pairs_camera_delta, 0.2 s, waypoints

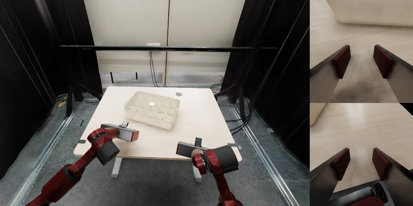R 194 213 700, 22 13 97, 95 18 -24, 41. L -137 147 782, 22 12 97, 95 18 -24, 41. Camera 636, 0 -78 -63

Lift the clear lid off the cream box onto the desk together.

R: position x=+3 y=-49 z=-40 rotation rx=+0.3 ry=-0.4 rz=+0.4 grip=+1 | L: position x=-8 y=-55 z=-38 rotation rx=+0.2 ry=+0.0 rz=+0.2 grip=+1
